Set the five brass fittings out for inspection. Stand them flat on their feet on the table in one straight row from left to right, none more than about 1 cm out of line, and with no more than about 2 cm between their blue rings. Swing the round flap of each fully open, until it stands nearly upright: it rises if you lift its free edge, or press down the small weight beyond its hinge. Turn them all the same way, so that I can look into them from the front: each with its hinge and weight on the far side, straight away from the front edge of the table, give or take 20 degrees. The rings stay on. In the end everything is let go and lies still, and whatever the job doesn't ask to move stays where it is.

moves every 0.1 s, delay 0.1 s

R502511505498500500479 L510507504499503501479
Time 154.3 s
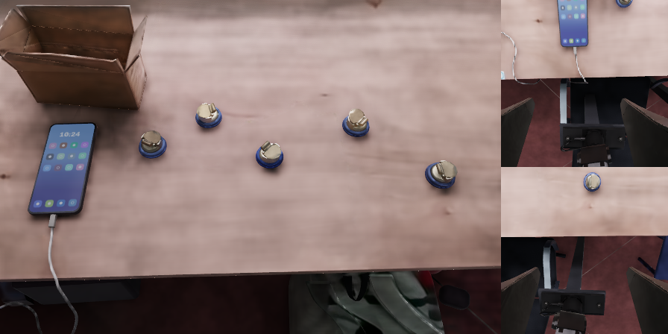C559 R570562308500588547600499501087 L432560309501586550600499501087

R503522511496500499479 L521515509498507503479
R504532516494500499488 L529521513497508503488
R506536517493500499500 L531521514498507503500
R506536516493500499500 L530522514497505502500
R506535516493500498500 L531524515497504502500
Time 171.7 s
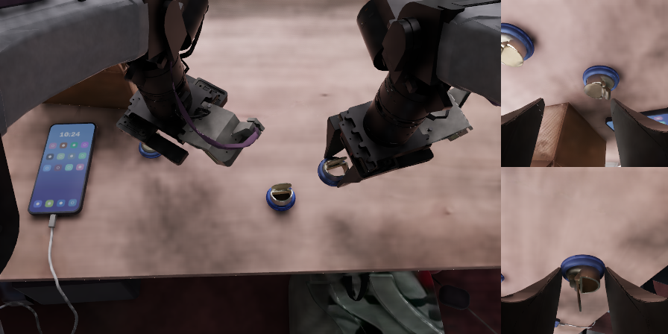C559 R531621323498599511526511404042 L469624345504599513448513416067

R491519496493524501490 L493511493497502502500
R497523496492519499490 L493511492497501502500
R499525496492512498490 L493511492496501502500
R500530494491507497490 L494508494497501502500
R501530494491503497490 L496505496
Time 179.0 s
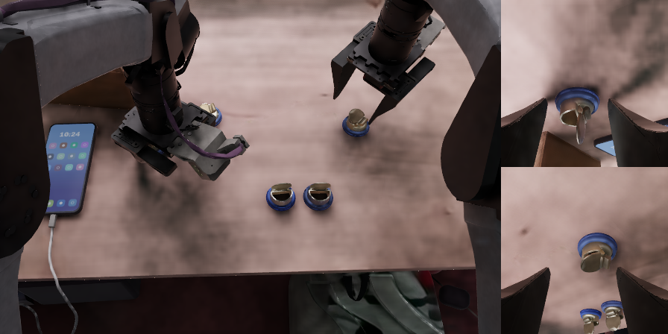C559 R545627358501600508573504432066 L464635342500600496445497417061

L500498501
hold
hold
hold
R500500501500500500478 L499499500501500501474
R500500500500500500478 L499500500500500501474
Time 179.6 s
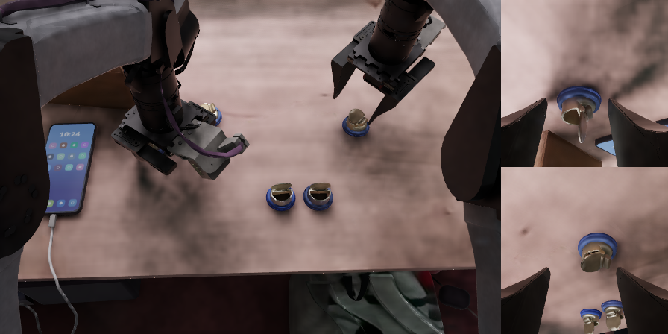C559 R545626358501600508573505432050 L464635343500600497445497417045

R500502500500500500488 L499499499500500501472
R500504499 L499499500501500501479
R500506499 L500488503504493500480
R500508498498500500500 L501477505506487499480
R500510496497500500500 L502464507510481499490
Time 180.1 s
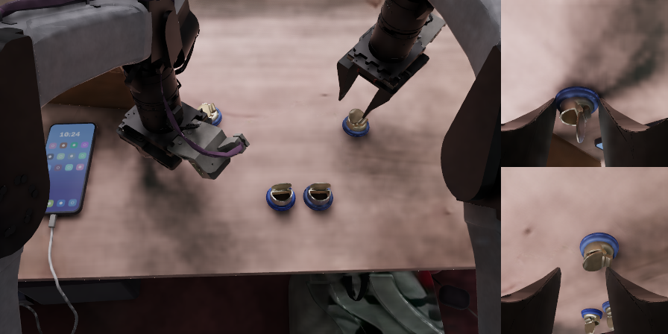C559 R545626358501600509573505432044 L464634343501600498450498414042

R500512496496500500500 L503451511514478499490
R500515495496500500500 L510455504512476498490
R500517496496500500500 L518464497510474498490
R500518495495500500500 L530476486506473497490
R500521495494500500500 L537483479504473496490
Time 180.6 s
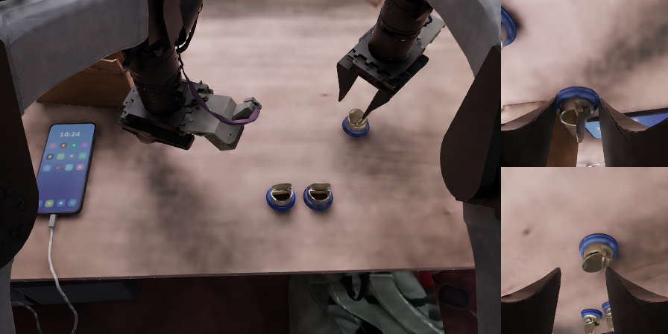C559 R545627358501600508573505432044 L467626343501600506473506404042

R500520495495500500500 L527483484504479496490
R500515497496500500500 L526483482504478496490
R500514496497500500500 L529484478503476495490
R500513497497500500500 L523486481502481496490
R500500498500500500500 L528487477501480496490
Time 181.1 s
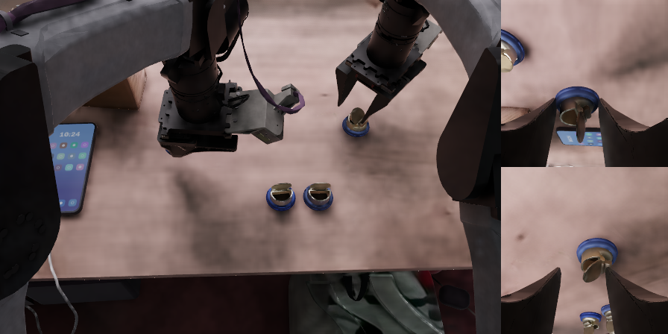C559 R545629358501600507573504432044 L479624337503600508498508400042

R500488499502500500500 L531488475501477495490
R500488499 L525488480502481495490
R505488498 L529487477502480495490
R510488498501498499500 L531486474501477494490
R510488497 L525487479501482495490
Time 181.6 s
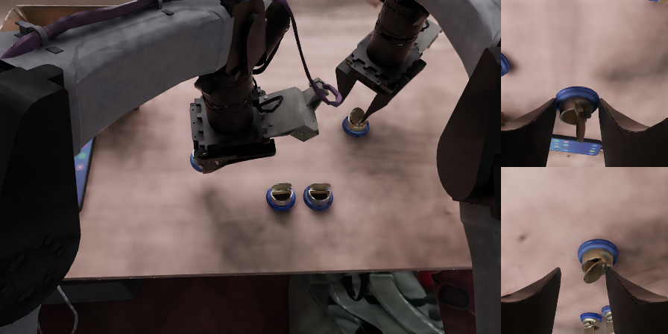C559 R546629357501600506573503432044 L490624330504600508523507403042

R507491499501499500528 L523488480501480495490
R503494500501499500528 L521487482501477494490
R501501499500499500513 L516487486499458492490
R501508498498499500500 L513487490498441491490
R501512497497500499488 L510487495498428489490
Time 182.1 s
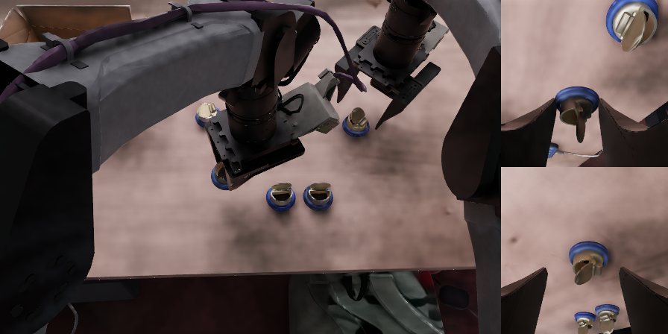C559 R547629357501600505574502433070 L494623325505600508555504416042

R501516496496500499490 L508489499498421489490
R501518496495500499494 L505492500496417489490
R501518495495500499500 L506492501496416488490
R501514497497500500500 L507492500496416488490
R501509497 L506492499496416488490
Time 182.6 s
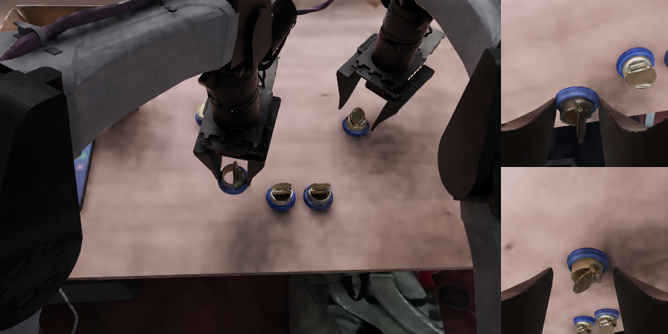C559 R547631357501600503574501433060 L493623324505599509600495499042

R501509496 L505491497495415489490
R501508496 L504489499496415489490
R501508496 L504490500496415489490
R501508496 L503490501496415489490
R500507497 L501503499495432494490
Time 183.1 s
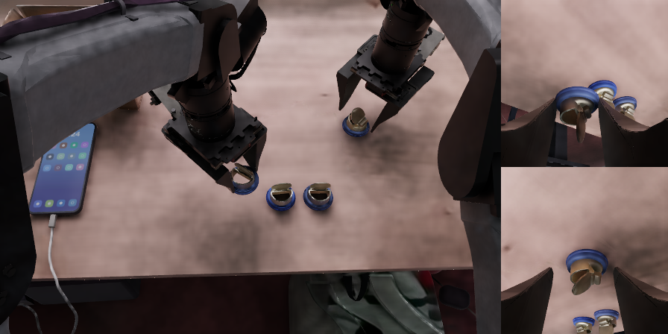C559 R547632356501600502574500433060 L494623321504599509552490585042

R500505498 L499512498495451498490
R500504498 L498517497495468501490
R500504499 L498518494495481502490
R500502499 L497520493495489503490
L496523492494494504490
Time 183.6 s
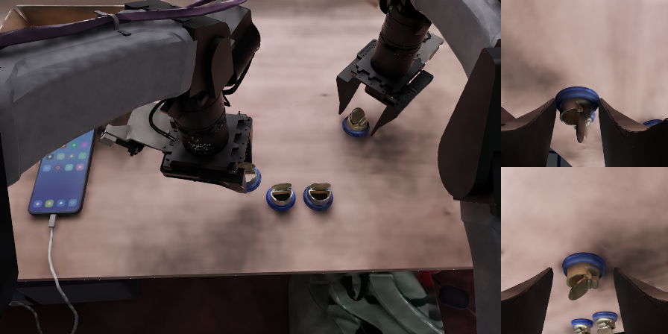C559 R547633356501600501574500433060 L494627321502600505512495599042

L497522491494496504490
L497519492495498503490
L497516492496498503504
L497516492496499503500
L498516491496499503500
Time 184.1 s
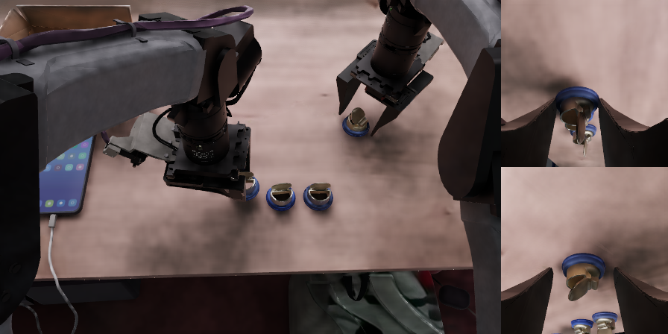C559 R547633356501600501574500433060 L494631321500600501510499599042

L498515491496499503500
L498512492497499503500
L498510493498499502500
L498509493
L498508493
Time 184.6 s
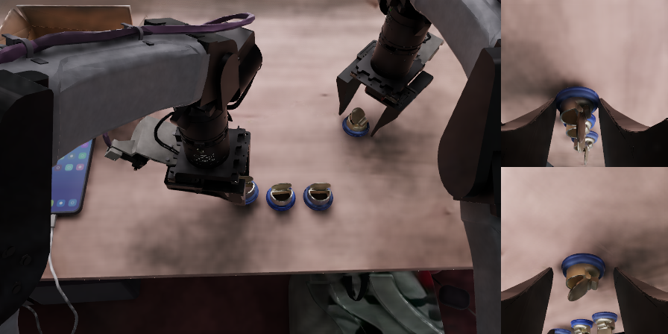C559 R547634356501600501574500433060 L494633320500600500510500600042

L498508492498499502500
L498508492498499502500
L498506494
L499504497
L500502499
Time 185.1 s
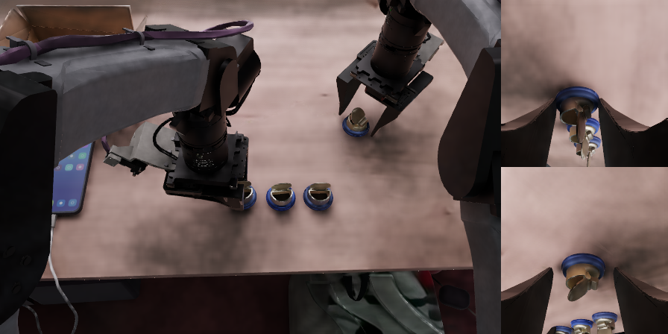C559 R547634356501600501574500433060 L493634319499600498508502600042

hold
hold
hold
hold
hold
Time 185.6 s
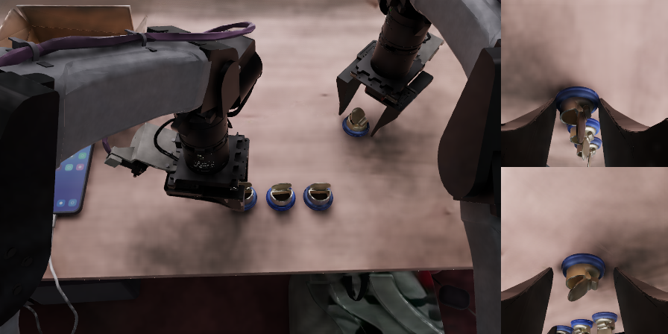C559 R547634356501600501574500433060 L493634319498600498509502600042

hold
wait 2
R499493502501500500512
R499486503503500500512
R499475506506500500507
R499464508509500500500
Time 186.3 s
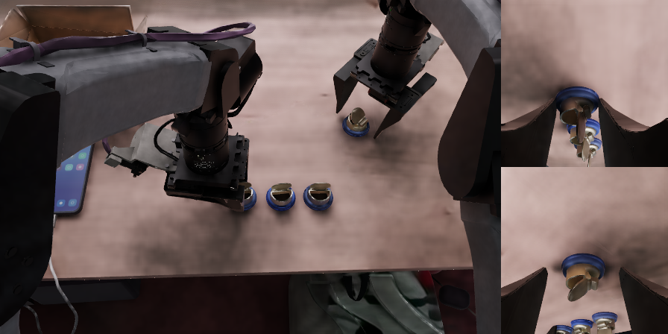C559 R547634356501600501574500433072 L493634319498600498509502600042

R499456509511500500494
R499447510513500500494
R494453510512500501500
R490464510510500501500
R490478507506500500500
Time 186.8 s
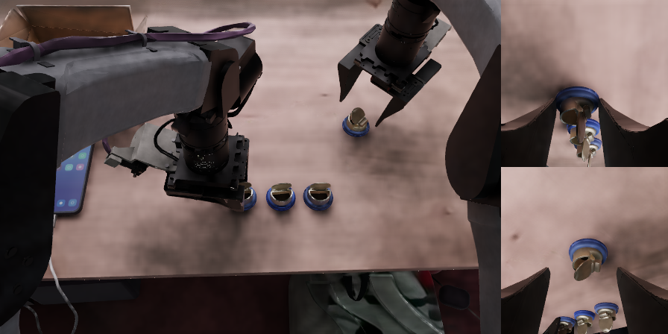C559 R547627357501600507574504433066 L493634319498600498509502600042

R493484507505500500500
R494487506504500500500
R494492505503500500500
R494495504502500500500
R494498504
R494500503501500500500
R494500503
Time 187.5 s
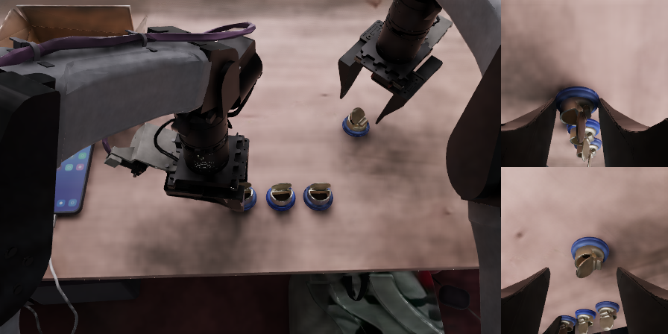C559 R547626358501600508574504433066 L493634319498600498509502600042

R494499502
R494499503
R494498503
R494498503
R494496503
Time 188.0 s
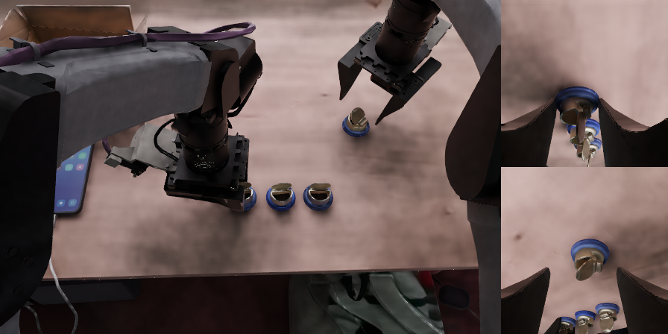C559 R547627358501600507574504433066 L493634319498600498509502600042

R494496503
R495497502
R497499501
hold
hold
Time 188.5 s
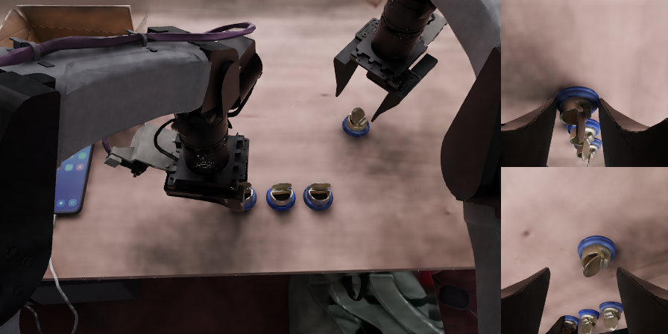C559 R546626358501600508574505433066 L493634319498600498509502600041

hold
hold
hold
R501500500500500500475 L500501500500500500518
R501501499499500500475 L500501500500500500518
R501502499499500500487 L500496501501500500520
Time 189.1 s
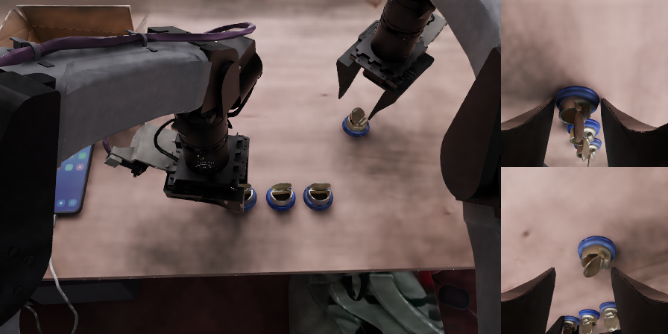C559 R546626358501600508574505433041 L493635319498600498509502600060

R500504500 L501490502503500499508
R501505500 L502477504506500497500
R501506499499500500500 L504464507509500495500
R501508498 L505454509512507493500
R501510497497500500500 L505449510513513492500
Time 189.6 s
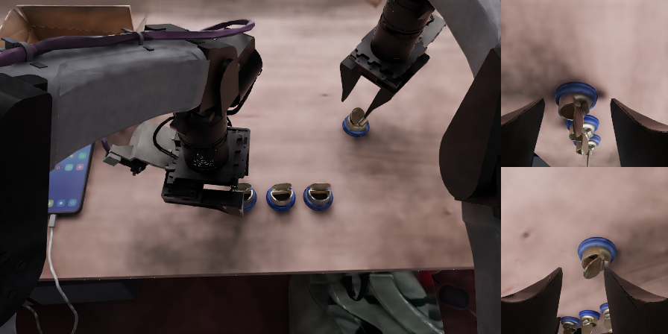C559 R546627359501600508574505433041 L494630320500600502509498600066

R501512496496500500500 L501460513511520495500
R501514496496500500500 L498471517509524498500
R501510498 L494477526509526500500
R501511497497500500500 L489482533509527502500
R501511496497500500500 L485490534507528504500
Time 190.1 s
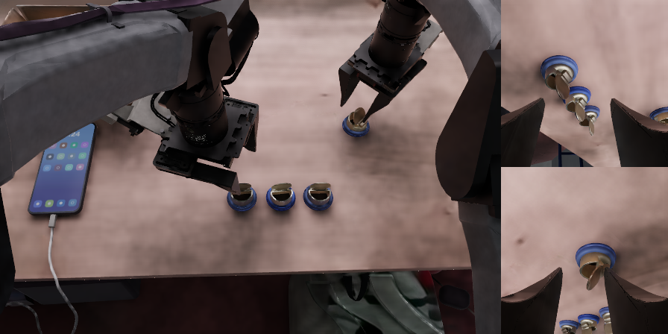C559 R546630358501600506574503433041 L493623327504599513538487592066

R501511496497500500500 L483493533507528506500
R501497499500500500500 L483491534507528506500
R500484501503500500500 L482490535508528506500
R504484499 L482490535508528507500
R507484498502499499500 L481491534508528508500
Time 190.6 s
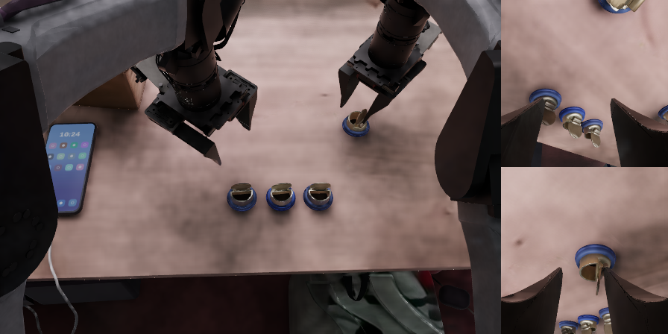C559 R546630358501600506574503433041 L488623339502599517566486573066

R507487495501499499530 L481491534507528508500
R506490497501499499530 L480490535507528508500
R505497496500499499515 L479491535507527508500
R505504495498498499500 L479491535507527509500
R505508494497498499489 L479491534507527509500
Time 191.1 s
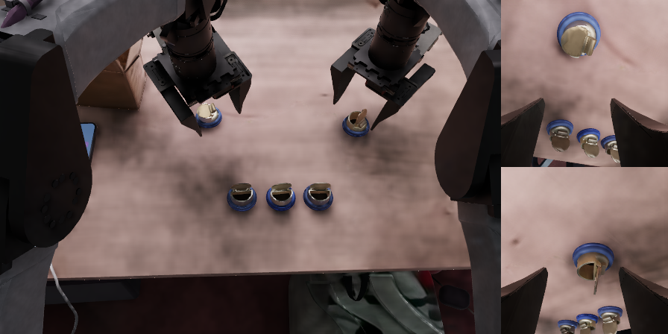C559 R546630357501600504574502433068 L483623352500598522588490547066

R505511494496499499489 L480491534507526509500
R505511494496499499494 L483490525506520507500
R505511494496499499500 L484490522505520507500
R505508496 L485490520505521507500
R504505497 L487491519505516506500
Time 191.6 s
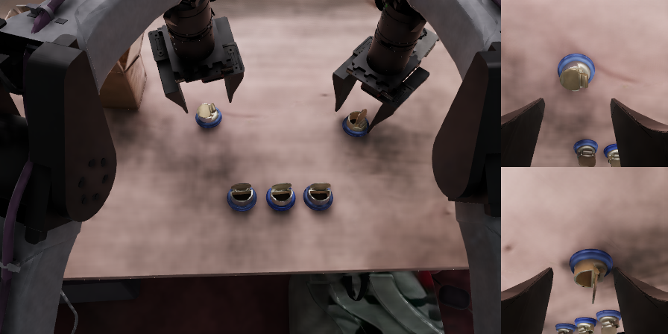C559 R546633357501600502574500433060 L480623360499597526598495522066

R504504497 L488496512502513504500
R505504496 L489499508501510503500
R505504496 L491501507501508501500
R504504496 L492500506500507500500
R503504496 L493502506500507500500
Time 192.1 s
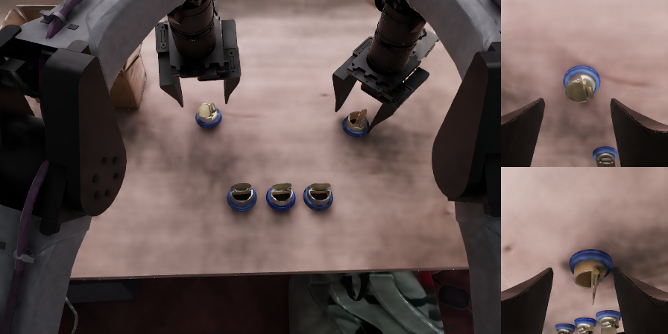C559 R546633357501600502575500433060 L479625360498597525599499511066

R503504496 L494504506500507499500
R503504497 L495502505500507499500
R503503497 L495498506501505498500
R502501499 L496497506501503498500
R502499501 L496497506
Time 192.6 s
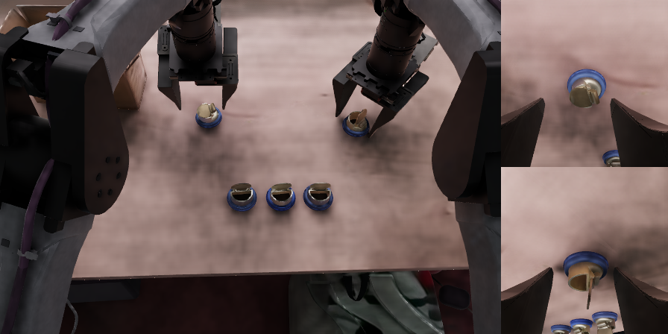C559 R546634355502600499575498434060 L478628360498597523600501504066

R501498502 L496496506
R501498502 L496495506
R501498502 L496494506502500497500
R501498502 L497495506
R500498502 L499495505
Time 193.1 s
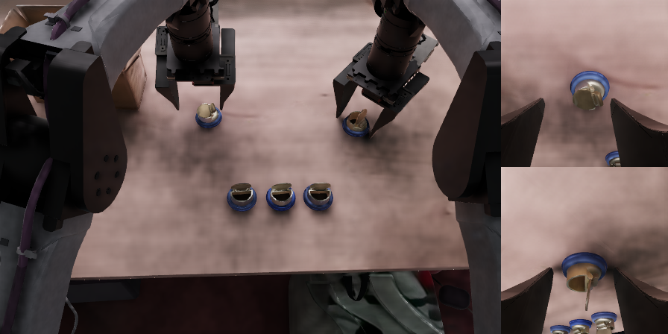C559 R546634355502600499575498434060 L477628361499597523600500504066

R500498502 L502495503
R500498502 L503495502
R500498502 L502496502
R500498502 L501497501
R500498502 L501497501
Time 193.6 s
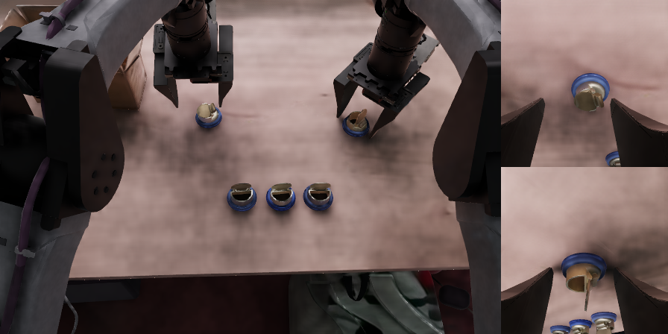C559 R547634355502600499575498434060 L477627362500597524600499504066

R500498502
R500498501
hold
hold
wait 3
R500500500500500500474 L500498500500500500479
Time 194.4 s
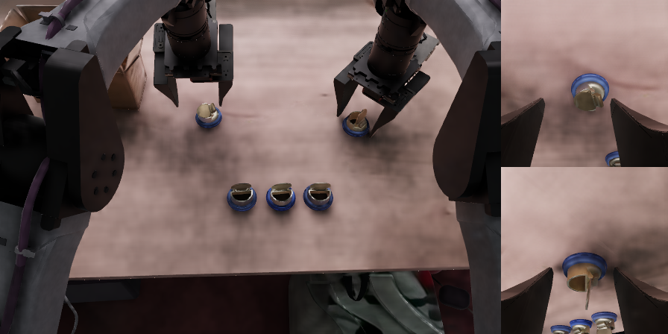C559 R547634355502600500575498434060 L477627362500597524600499504066

R500500500500500500474 L500498500500500500479
R500500500500500500472 L500499499500500500488
R500499500500500500479 L500502498
R499488502503500500479 L500504497498500501500
R499477505506500500479 L499506497
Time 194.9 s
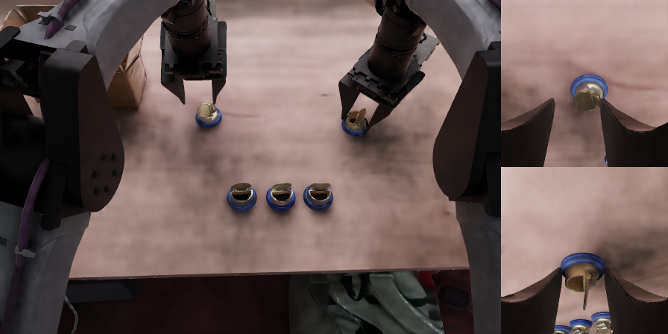C559 R547634355502600500575498434042 L477627362500597525600498504046

R499464507509500501490 L499507497
R499450508512500501490 L499510497497500501500
R496452499512492501490 L499512496497500501500
R493462487510485500490 L499514497496500501500
R490476469505479500490 L499517496496500501500
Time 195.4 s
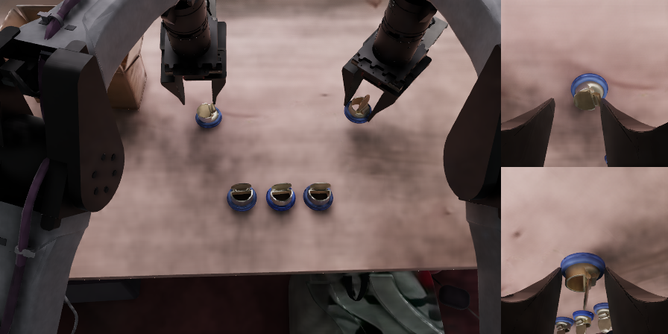C559 R547624357502599510578505437042 L477627362500597525600499504046

R487486458501476500490 L499520496495500501500
R486489465501480500490 L499518495495500501500
R482487465502479501490 L499518496496500501500
R481487462503478501490 L499516496496500501500
R484486467502481501490 L499516496496500501500
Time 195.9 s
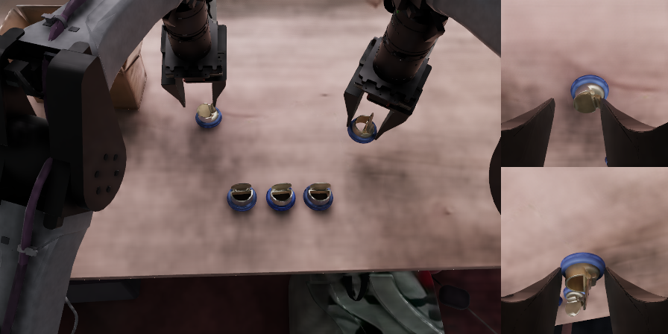C559 R544624343501599510590504457042 L477628362500597523600499504046

R483486466503480501490 L500505498499500501500
R483488463503478502490 L500493500501500500500
R484490466502481502490 L500491500
R484489470503479502490 L508490500502502499500
R485491472503477501490 L516490501502503499500
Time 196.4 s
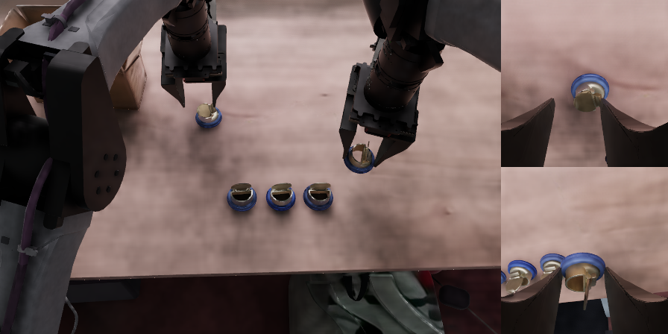C559 R540622331499599512597504478042 L477627362500597523600499504046

R488492477503458498490 L514495500501503500527
R489492487504441496490 L512501500500502500527
R493493493505428494490 L506516496496501501513
R495494495506421492490 L501524495494500502500
R496494495506417491490 L500525495494500502489
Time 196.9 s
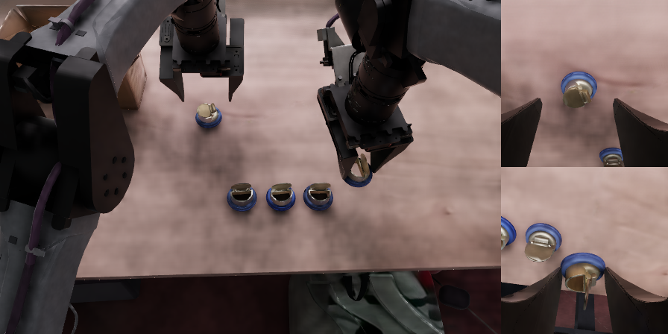C559 R536622327497599513591498542042 L480627362501597523600499502071

R496493496506416491490 L500521496495500502490
R497492498506415491490 L501513497497500501494
R497492499506415490490 L501509498
R497504497501438493490 L501506498
R497514496497461495490 L501506498
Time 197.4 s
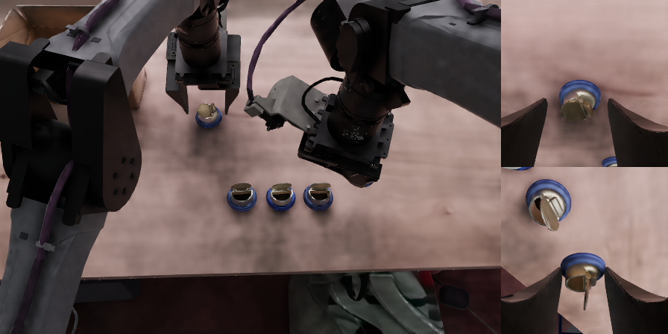C559 R535621325494599512515489598042 L480632362500598520600500502061

R497519495495480497490 L501506497
R497523492493489498490 L501506496
R498526489492493498490 L501506496
R498524488492496498490 L501506496
R498520489493497498490 L501506496
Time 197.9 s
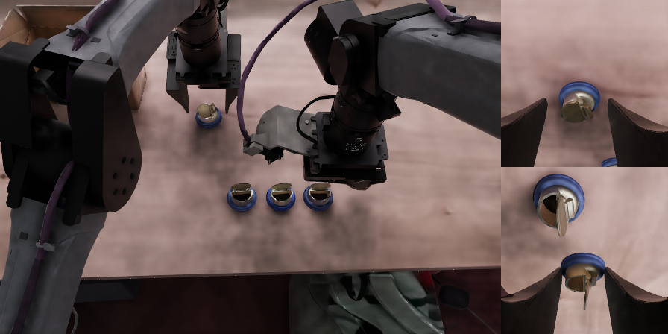C559 R535627324495600506500494600042 L480632362500598520600500502061

R497517489494497499490 L501504497
R497516490494497499490 L501503498
R497516489494498499490 L501503498
R497517489493498499490 L500503498
R497515489494498499490 L500502499
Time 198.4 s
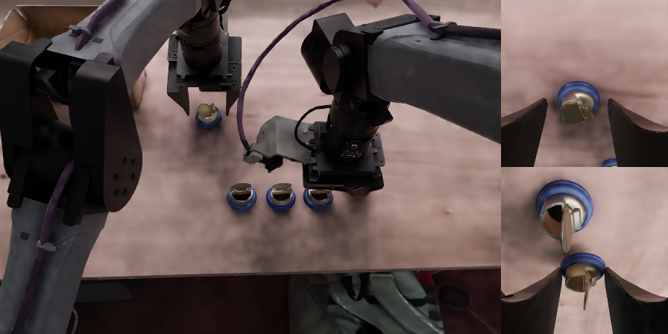C559 R536631323497600502500498600042 L480633361499598519600500501061

R497512490495498499490
R497508491496498500490
R497507492497498500490
R496507492497498500490
R497507491497498500490
R497507491497498500490
R496507492497498500490
R496504495
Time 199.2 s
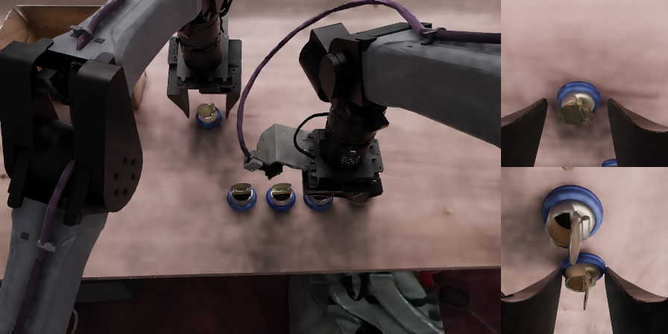C559 R536633322498600499499501600042 L480634360499598519600500501061

R497503497 L500498501
R499502498 L500498501
R499501499 L500498501
L500498501
L500498501
L500498501
